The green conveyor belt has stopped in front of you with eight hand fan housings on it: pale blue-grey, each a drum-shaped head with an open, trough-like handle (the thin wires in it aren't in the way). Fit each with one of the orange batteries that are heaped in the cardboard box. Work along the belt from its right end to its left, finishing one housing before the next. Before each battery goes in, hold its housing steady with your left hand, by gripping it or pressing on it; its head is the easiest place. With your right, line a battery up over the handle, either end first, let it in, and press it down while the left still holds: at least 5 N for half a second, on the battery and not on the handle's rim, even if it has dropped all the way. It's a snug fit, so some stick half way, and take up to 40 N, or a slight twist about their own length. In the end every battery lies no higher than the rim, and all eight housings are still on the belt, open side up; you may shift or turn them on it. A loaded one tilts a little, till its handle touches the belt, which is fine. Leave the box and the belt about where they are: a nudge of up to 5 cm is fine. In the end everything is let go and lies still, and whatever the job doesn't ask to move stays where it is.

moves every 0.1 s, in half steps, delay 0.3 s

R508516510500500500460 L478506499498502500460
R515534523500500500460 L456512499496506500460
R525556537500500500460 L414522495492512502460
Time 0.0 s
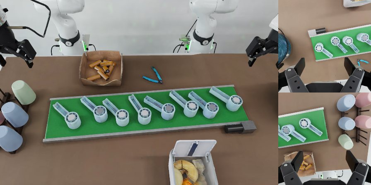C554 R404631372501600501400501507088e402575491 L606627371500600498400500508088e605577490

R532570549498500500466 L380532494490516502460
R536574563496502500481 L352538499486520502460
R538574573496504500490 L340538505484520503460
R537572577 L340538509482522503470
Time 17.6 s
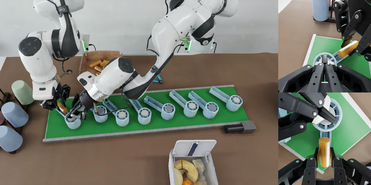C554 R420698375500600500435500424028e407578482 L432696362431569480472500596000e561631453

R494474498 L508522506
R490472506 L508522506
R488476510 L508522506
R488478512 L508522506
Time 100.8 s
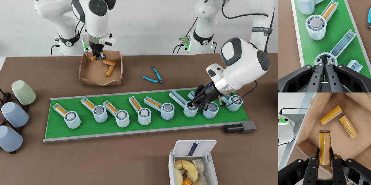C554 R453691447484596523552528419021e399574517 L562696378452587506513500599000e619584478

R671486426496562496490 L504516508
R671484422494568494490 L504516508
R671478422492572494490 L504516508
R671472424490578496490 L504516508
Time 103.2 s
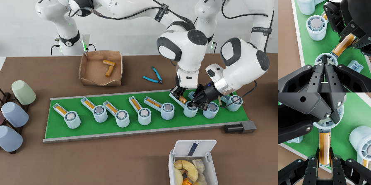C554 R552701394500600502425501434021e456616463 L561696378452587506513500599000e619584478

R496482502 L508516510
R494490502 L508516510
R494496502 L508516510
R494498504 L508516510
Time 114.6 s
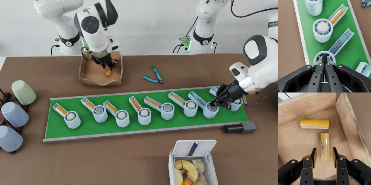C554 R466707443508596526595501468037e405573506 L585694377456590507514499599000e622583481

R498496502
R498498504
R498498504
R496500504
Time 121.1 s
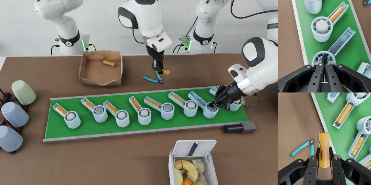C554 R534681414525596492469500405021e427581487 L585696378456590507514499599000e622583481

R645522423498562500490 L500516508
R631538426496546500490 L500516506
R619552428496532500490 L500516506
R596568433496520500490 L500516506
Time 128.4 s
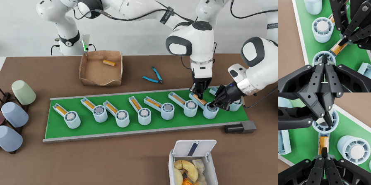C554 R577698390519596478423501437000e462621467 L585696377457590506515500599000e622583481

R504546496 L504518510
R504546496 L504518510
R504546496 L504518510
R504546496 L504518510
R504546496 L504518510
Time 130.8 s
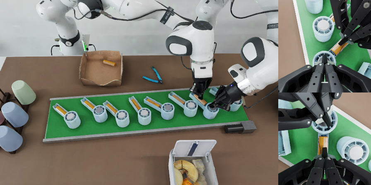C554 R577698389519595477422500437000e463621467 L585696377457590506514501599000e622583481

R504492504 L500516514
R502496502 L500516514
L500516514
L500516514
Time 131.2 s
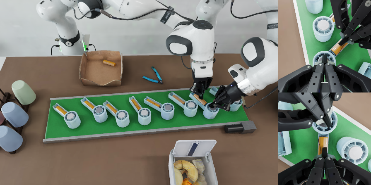C554 R577697389519595477423500437000e463621467 L585696377457590506514501599000e622583481

L500516514
L500516514
R500508500 L500516514
R500516500 L500516514
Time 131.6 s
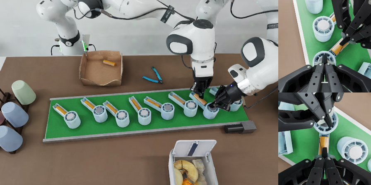C554 R577696390519595477423500436000e463621467 L585696377457590506514501599000e622583481

R500520500 L500516514
R500524500 L500516514
R502528500 L500516514
R504528502 L500516514
R506526502 L500516514
R508524502 L500516514
R504526500 L500516514
R502526498 L500516514
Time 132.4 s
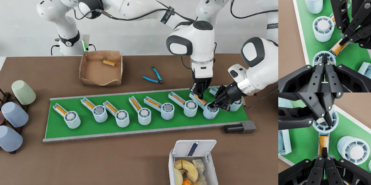C554 R577698390519596478423500436000e463622467 L585696377457590506514501599000e622583481

R500528496 L500516514
R498528494 L500516514
R500530496 L500516514
R502530498 L500516514
R502536498 L500516514
R502540498 L500516514
R502546498 L500516514
R502550498 L500516514
R500558500 L500516514
R500564500 L500516514
R498572502 L500516514
R496578502 L500516514
R494584504 L500516514
R492592506 L502516514
R490598506 L502516514
R488606508 L502516514
R488606508 L502516514
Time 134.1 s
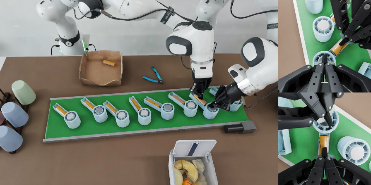C554 R577698390519595477423501436000e463621467 L585696377457590506514501599000e622583481

R488604508 L502516514
R494574502 L502516514
R500544498 L502516514
R500544498 L502516514
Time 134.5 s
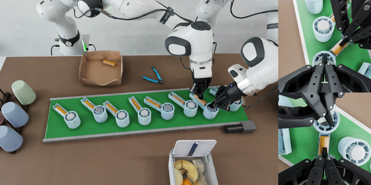C554 R577699390521595477423501436000e462620468 L585696377457590506514501599000e622583481

R500544498 L502516514
R500544498 L502516514
R500544498 L502516514
R500544498 L502516514
R500544498 L502516514
R500546498 L502516514
R500546498 L502516514
R500544498 L502516514
R500544498 L502516514
R500544498 L502516514
R500544498 L502516514
R500546498 L502516514
R500500500500500500500 L502516514
L502516514
L502516514
L501516516
L499516516
R498498500e500500500 L499516516
R498490500e500498502 L499516516
R498486498498502502500e500498502 L499516516
R500486498e500498502 L499516516
R500488498 L499516516
R502492500 L499516516
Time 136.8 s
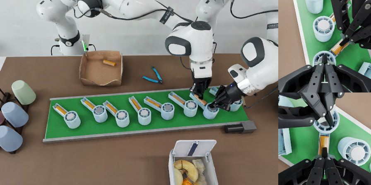C554 R577698390521595477423501436000e462620468 L585696377457590505514501599000e622583481

R502494500 L499516516
R500496500 L499516516
R500496498 L499516516
R500496498 L499516516
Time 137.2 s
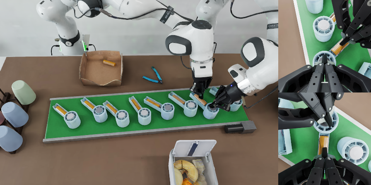C554 R577697390520595477423501436000e462620468 L585696377457590505514501599000e622583481

R500496498 L499516516
R500496498 L499516516
L499516516
L499516516
L499516516
L499516516
L499516516
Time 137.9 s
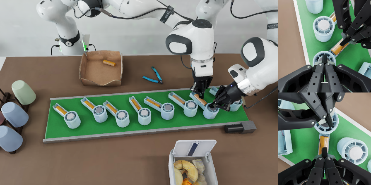C554 R577697389520595476423500436000e462620468 L585696377457590505514501599000e622583481

R500508502 L499516516
R500514502 L499516516
R500518502 L499516516
R500524500 L499516516
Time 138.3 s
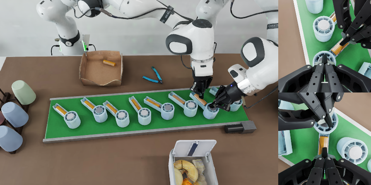C554 R577697389520595475423500436000e463620468 L585696377457590505514501599000e622583481

R498528500 L499516516
R496530498 L499516516
R496528494 L499516516
R494526492 L499516516
R500522494 L499516516
R504524498 L499516516
R508524500 L499516516
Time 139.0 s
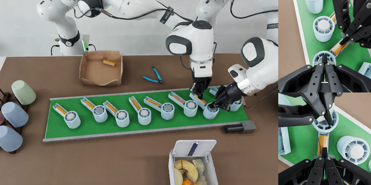C554 R577698390519595476423499436000e463620468 L585696377457590505514501599000e622583481

R512526504 L499516516
R508526500 L499516516
R504528496 L499516516
R504532496 L499516516
R504538496 L499516516
R504542496 L499516516
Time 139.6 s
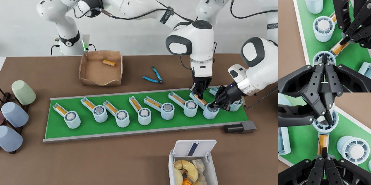C554 R577698390519595476423499437000e463620468 L585696377457590505514501599000e622583481

R504546496 L499516516
R502554498 L499516516
R500562500 L499516516
R498568500 L501516516
R496574502 L501516516
R496582502 L501516516
R494588504 L501516516
R492596504 L501516516
R488602506 L501516516
R488602506 L501516516
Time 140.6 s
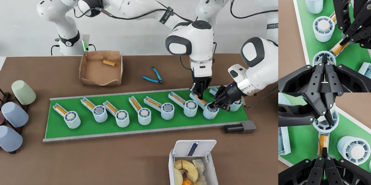C554 R577699390519595475423499437000e462620468 L585696377457590505514501599000e622583481

R486600506 L501516516
R492570500 L501516516
R498540494 L501516516
R498538494 L503516516
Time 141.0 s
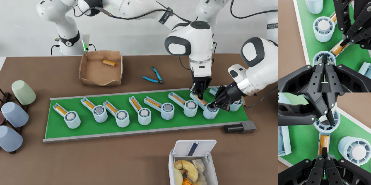C554 R577699390521594474423500436000e462619468 L585696377457590505514501599000e622583481

R498538494 L503516516
R502534492 L501516516
R504530492 L501516516
R504530492 L501516516
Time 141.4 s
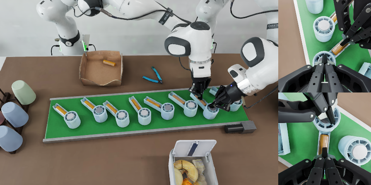C554 R577700390520595475423499437000e462619468 L585696377457590505514501599000e622583481

R504530492 L501516516
R502530494 L501516516
R502530494 L501516516
R502530496 L501516516
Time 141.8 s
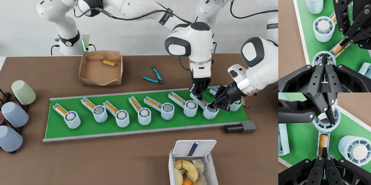C554 R577700390520595475423499437000e462620468 L585696377457590505514501599000e622583481

R502530496 L501516516
R502530496 L501516516
R502530496 L503516516
R502530496 L503516516
R502508496 L501516516
R502488496 L501516516
R498452498 L503516516
R494416500 L501516516
R472408503 L501516516
R448412508 L501516516
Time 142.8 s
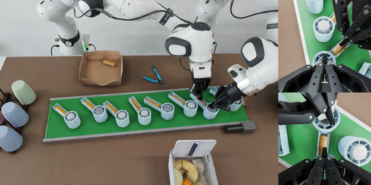C554 R577700390519595475422499437000e462620468 L585696377457590505514501599000e622583481

R423438515 L501516516
R401462521504494500500 L501516516
R389478526504492498500 L501516516
R381486532504492498500 L501516516
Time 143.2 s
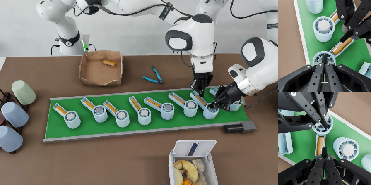C554 R575691388519595474421499438000e460616469 L585696377457590505514501599000e622583481

R381488536504494498500 L501516516
R385486540504494496500 L501516516
R403484539504494496500 L501516516
R419484537504492496500 L501516516
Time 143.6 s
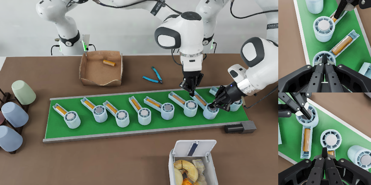C554 R562689387518595473421498438000e453605470 L585696377457590505514501599000e622583481

R445484532504494496500 L501516516
R465486529504494494500 L501516516
R479486525502494494500 L501516516
R485486522502494494500 L501516516
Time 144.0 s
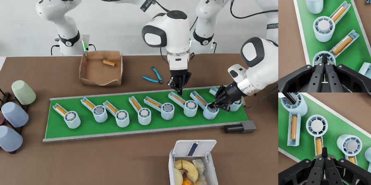C554 R550689389517595474421497438000e445597473 L585696377457590505514501599000e622583481

R487486518502494494500 L501516516
R487484518502494494500 L501516516
R485486516502496496500 L501516516
R486494514 L501516516
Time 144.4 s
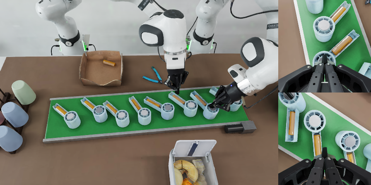C554 R548689390517595474422498438000e443594474 L585696377457590505514501599000e622583481

R490500512 L501516516
R496506506 L501516516
R502508502 L501516516
R504506496 L501516516
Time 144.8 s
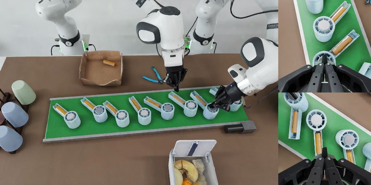C554 R547686391520595475423500436000e441592475 L585696377457590505514501599000e622583481

R504504494 L501516516
R506502494 L501516516
R506502494 L501516516
R506502494 L501516516
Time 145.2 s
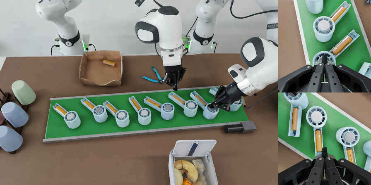C554 R546686393520595476423500436000e441592476 L585696377457590505514501599000e622583481

R506502494 L501516516
R506502494 L501516516
R506502494 L501516516
R526502493 L501516516
R546502492500502500500 L501516516
R574502491500506500500 L501516516
R594504491500510500500 L501516516
R604504492502514502500 L501516516
R606504490500514502500 L501516516
R599504485498516504500 L501516516
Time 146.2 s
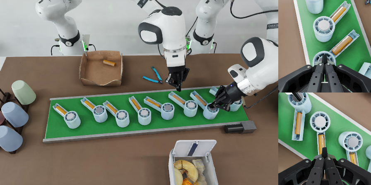C554 R551686392521595476423501436000e444595474 L585696377457590505514501599000e622583481

R591504483498516504500 L501516516
R583508481496514504500 L501516516
R577512481494514504500 L501516516
R563530482494512504500 L501516516
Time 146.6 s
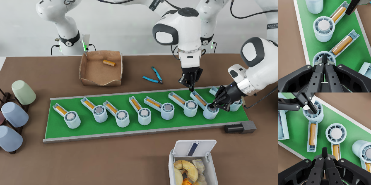C554 R566687392521595477421503439000e452604471 L585696377457590505514501599000e622583481

R551546484494512504500 L501516516
R532548487494510506500 L501516516
R518542491492508506500 L501516516
R508520494492508506500 L501516516
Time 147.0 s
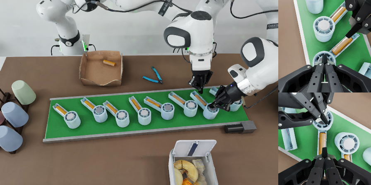C554 R575690391520595478419504442000e460615469 L585696377457590505514501599000e622583481

R504502496492508504500 L501516516
R504490496492506504500 L501516516
R504488498492506504500 L501516516
R502490498492506504500 L501516516
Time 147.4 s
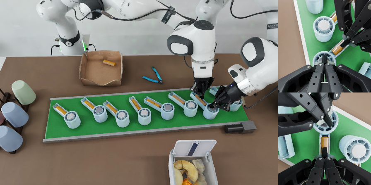C554 R578697390520596478418504443000e463623467 L585696377457590505514501599000e622583481

R502492500492506506500 L501516516
R500494500492506506500 L501516516
R500496502496504504500 L501516516
L501516516
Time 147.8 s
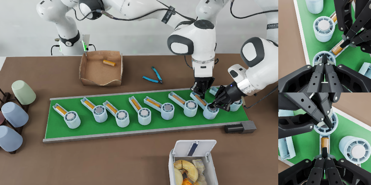C554 R579697389520595477418503444000e464623468 L585696377457590505514501599000e622583481

R498502496 L501516516
R496502494 L501516516
R498502496 L501516516
L501516516
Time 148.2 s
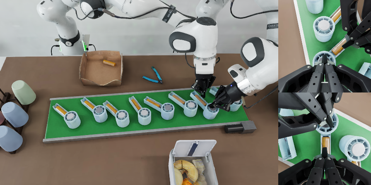C554 R579696390517595474416500445000e465623469 L585696377457590505514501599000e622583481

L501516516
L501516516
R500508500 L501516516
R500516500 L501516516
